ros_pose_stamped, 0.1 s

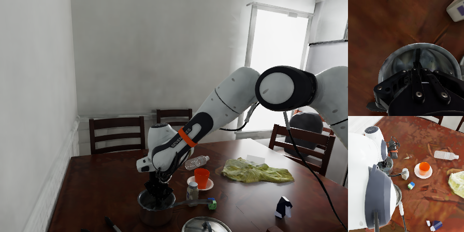R 674 4 50, 1 -7 -100, -99 -16 0, 7. Camera 182 570 602, 59 -77 -22, -79 -62 5
pose: {position: {x: 0.6736, y: 0.0042, z: 0.0498}, orientation: {x: 0.760, y: -0.649, z: 0.025, w: 0.024}}
gripper: {position: 0.0072}

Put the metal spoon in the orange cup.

pose: {position: {x: 0.6593, y: -0.0101, z: 0.1316}, orientation: {x: 0.753, y: -0.655, z: 0.036, w: 0.041}}
gripper: {position: 0.0002}
